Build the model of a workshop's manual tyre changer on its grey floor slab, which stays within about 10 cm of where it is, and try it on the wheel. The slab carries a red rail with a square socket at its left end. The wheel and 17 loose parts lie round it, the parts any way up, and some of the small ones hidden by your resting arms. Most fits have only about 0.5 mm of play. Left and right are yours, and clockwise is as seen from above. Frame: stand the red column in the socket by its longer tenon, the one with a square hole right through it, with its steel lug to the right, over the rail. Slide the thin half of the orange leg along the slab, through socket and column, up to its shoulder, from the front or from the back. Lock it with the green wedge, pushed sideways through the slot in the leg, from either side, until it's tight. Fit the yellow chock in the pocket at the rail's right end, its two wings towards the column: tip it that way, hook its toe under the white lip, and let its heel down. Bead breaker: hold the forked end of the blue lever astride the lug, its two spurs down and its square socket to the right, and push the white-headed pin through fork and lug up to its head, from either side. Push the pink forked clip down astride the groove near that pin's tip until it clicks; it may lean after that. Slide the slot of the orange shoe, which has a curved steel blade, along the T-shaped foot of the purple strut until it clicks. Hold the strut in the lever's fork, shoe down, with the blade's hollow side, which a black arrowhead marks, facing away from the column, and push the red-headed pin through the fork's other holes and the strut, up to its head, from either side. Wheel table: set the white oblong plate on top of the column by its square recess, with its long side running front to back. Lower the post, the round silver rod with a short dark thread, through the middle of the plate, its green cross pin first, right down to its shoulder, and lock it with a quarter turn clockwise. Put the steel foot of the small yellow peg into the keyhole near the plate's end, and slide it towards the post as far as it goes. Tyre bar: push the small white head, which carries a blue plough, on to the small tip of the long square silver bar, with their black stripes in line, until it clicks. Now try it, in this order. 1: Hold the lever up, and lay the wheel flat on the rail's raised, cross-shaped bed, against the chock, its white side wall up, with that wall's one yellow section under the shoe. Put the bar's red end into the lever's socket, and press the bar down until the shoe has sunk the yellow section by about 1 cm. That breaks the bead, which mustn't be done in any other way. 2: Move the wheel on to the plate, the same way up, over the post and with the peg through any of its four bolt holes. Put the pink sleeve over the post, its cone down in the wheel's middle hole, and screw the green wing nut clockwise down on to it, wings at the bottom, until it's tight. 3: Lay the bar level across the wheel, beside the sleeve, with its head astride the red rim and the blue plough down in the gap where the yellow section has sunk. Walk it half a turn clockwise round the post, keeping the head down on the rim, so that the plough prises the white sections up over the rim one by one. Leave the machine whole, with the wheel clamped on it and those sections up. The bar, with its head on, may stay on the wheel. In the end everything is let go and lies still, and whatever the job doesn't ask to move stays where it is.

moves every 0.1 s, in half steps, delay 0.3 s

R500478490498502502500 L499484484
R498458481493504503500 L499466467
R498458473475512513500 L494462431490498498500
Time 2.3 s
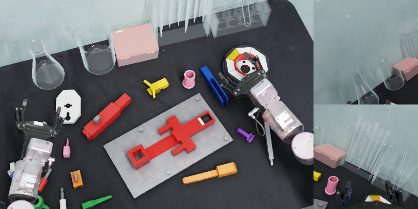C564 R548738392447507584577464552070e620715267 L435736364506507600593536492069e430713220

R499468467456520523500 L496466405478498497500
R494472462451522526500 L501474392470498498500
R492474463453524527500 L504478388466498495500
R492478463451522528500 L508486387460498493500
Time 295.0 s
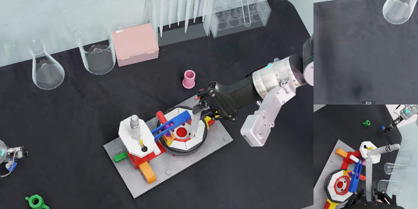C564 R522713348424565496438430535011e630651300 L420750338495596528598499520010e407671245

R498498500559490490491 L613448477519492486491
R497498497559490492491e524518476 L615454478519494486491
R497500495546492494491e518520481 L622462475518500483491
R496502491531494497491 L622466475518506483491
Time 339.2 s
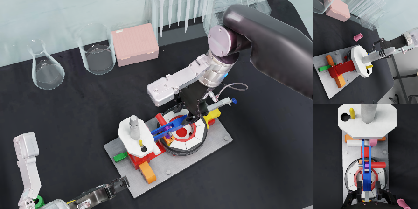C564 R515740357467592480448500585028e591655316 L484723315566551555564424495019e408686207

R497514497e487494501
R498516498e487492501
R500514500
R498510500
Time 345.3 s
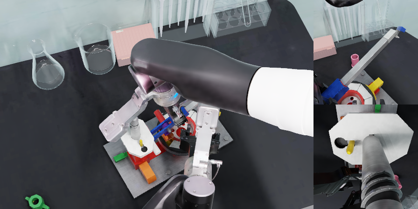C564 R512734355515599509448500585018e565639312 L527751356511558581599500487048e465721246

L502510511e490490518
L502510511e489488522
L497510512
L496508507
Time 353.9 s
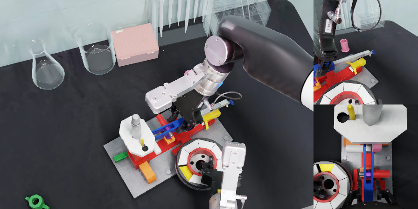C564 R513746356463590477447500585027e587656317 L539756337508557582600499491038e466722244

R516460512
R510474508
R503490505
hold
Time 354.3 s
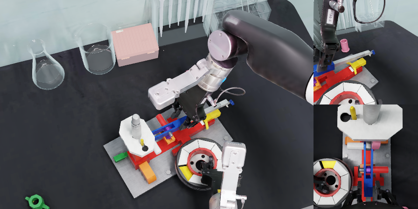C564 R516741357464590477447501585027e588654317 L539756337508557582600499491038e466722244

hold
hold
R515482499498504508500 L500496498501516506490
R528464502499506514500 L501492496501534513490
R547466502496516536500 L495488497501538516490
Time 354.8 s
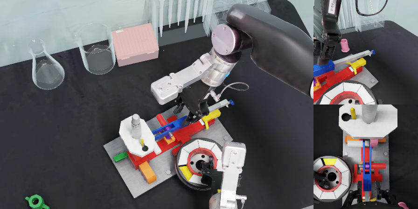C564 R516740358463590477447500585027e590653316 L539756337508557582600499491038e465722244

R553476493492522556500 L492488498501538516490
R568492488487524561500 L494486499503540515490
R564498487487524561500 L490488498502540517490
R557502490487526559500 L492488498502540517490
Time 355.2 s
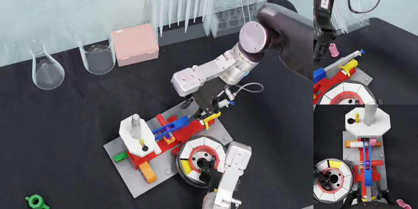C564 R523733358440577479457490590027e606654312 L540754335524559577593508464038e455718249

R554506489487526559500 L492486500502538517490
R539508490489520549500 L489486502502538517490
R528514494490516535500 L491484502502538517490
R511508496494508517500 L489486502504538517490
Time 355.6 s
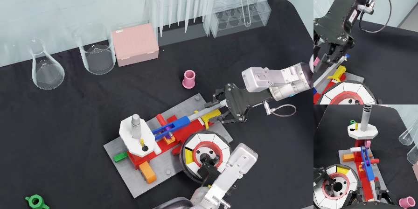C564 R533730356409540487479482596027e624664304 L540752334539563567577518439038e444709256

R507508497 L492486500502540517490
L491490504502522511490
L489492514503502505490
L493502505
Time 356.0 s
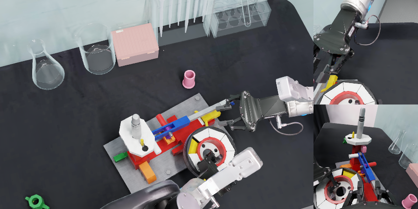C564 R536732355404526492488483598027e627670300 L541750331551568554552525419038e437699263

L495504503
L497502503
hold
hold
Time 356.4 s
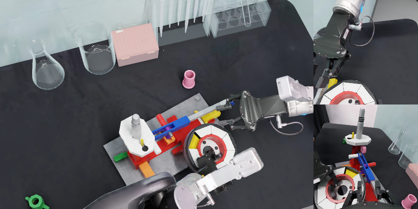C564 R536731355404526492488483598027e627670300 L539749333550568554551528418038e435695266

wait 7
L484468490
L469436483
L460414485
L458414485
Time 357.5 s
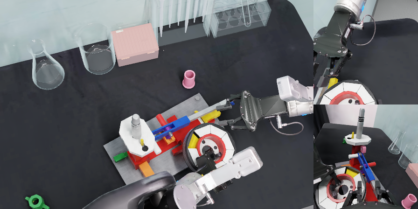C564 R537732355404526493488484598027e627670300 L538748332550569553551526418038e433694265

L458416485
L458416485
L461416483
L461416483
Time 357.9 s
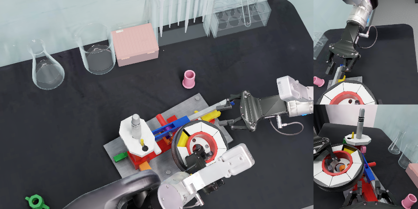C564 R537732355404526493488484598027e627670300 L530732328550568553551527418038e426689262

L458416485e458440485
L458414485e456430484
L470446498506500501490
L487480503
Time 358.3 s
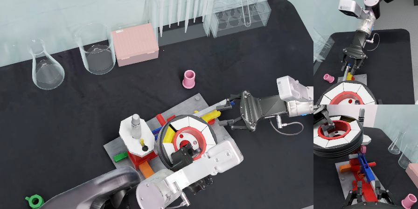C564 R537732355404526493488484598027e627670300 L523716323551569552551525418038e419682259

hold
hold
L499496506502500498490e498500498
L494482525506496493490e496502491
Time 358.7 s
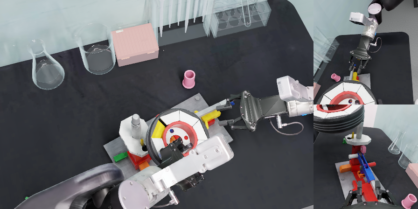C564 R537732355404526493488484598027e627670300 L519709323550568554551527418038e415675258

L484462554510494484490e489502483
L469444579517494477490e485504474
L449430593524494476490e481504467
L432422596527496479490e481502463
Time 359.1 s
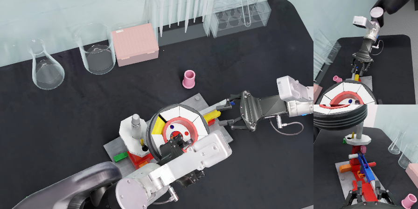C564 R537732355404526493488484598027e627670300 L519705328554562557553527420038e414675256

L412418594532498486490e480502461
L394424581536502495490e479500457
L382438562536506506490e479498455
L374458544531508517490e481496455
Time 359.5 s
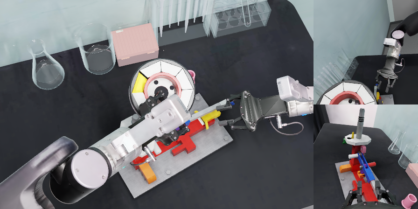C564 R537732355404526493488484598027e627670300 L508688346562540568558535426038e410675249

L369478527527510526490e483494455
L370496513520508531490e485494458
L379512502513506534490e488494463
L395518496508506530490e490494469
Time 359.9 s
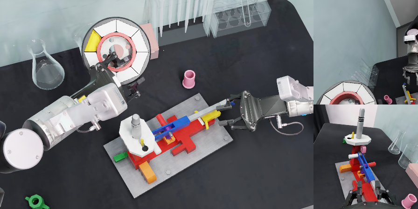C564 R537732355404526493488484598027e627670300 L487678355564530570548556432038e407675241

L416518492503504523490e493494476
L446512496501500515490e495496485
L476504499e497500493
L494500501
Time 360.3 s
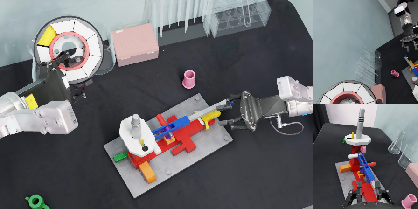C564 R537732355404526493488484598027e627670300 L464681354560540569527571435038e404674235

L496500499
L498502500
hold
hold
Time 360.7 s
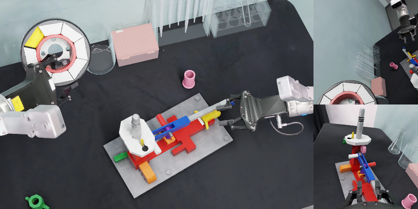C564 R537732355404526493488484598027e627670300 L461682354559541569526572436038e404673233

L501500504499498496490e501502504
L507504514489494485490e505504515
L517514526475490472490e509506533
L530522533465488464490e516508549
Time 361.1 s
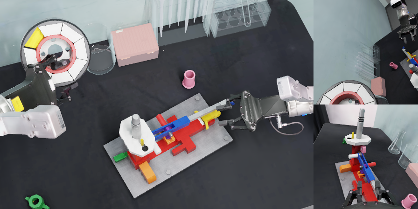C564 R537732355404526493488484598027e627670300 L461682354559541570526572436038e405674235

L543530536456488458490e522508558
L558534535449490454490e527506565
L570538527442492457490e532500570
L580534517439494460490e534496571
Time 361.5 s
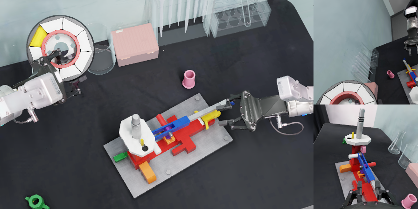C564 R537732355404526493488484598027e627670300 L466686360564541565548544425037e407675242

L585526506442498465490e535492567
L582520499447502470490e534490559
L571514493454504478490e532488550
L555508491465504484490e525488538
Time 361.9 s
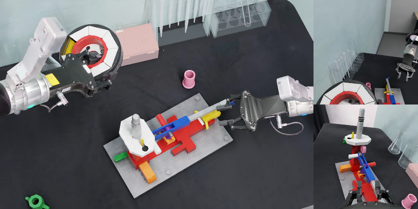C564 R537732355404526493488484598027e627670300 L479692363573545551558498419037e412675253

L534500493479502491490e516492522
L515500497493502496490e506496510
L504500499
hold
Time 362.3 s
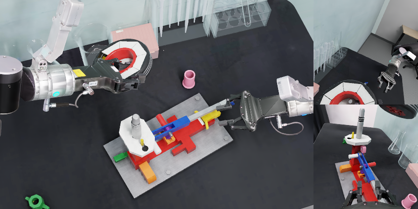C564 R537732355404526493488484598027e627670300 L492695362581546536554464424037e418673262

hold
hold
hold
R493492505516496501514
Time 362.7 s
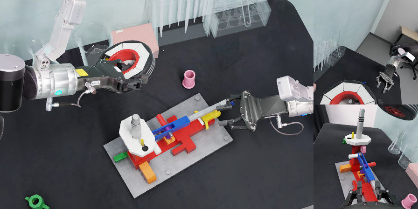C564 R537732355404526493488484598027e627670300 L493695362581546535554463424037e418673263

R488484508531494500514 L504500501
R471456520547490500510
R459434530559486501500
R444412539565484502500
R438406542565484502500
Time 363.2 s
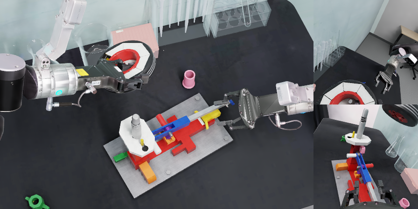C564 R534729357404528494484464592040e627668301 L493695362582546535553463424037e419673263

R431400544565484504500
R429402544565484502500e469490520
R419408542563486501500e460496524
R409412544560486505500
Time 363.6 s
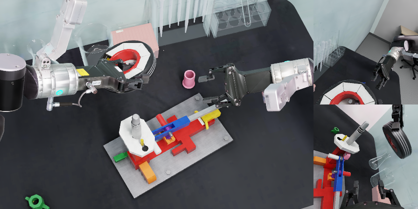C564 R523712366405530497475426562041e623664305 L493695362582546535553463424037e419673263

R412448526538490502500
R424476512516496503500
R458498503
R485502501
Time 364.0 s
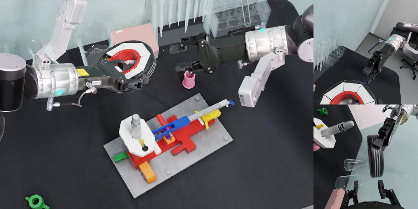C564 R507696373404530500472408526041e615662309 L493695362582546535553463424037e419673263

hold
hold
hold
hold
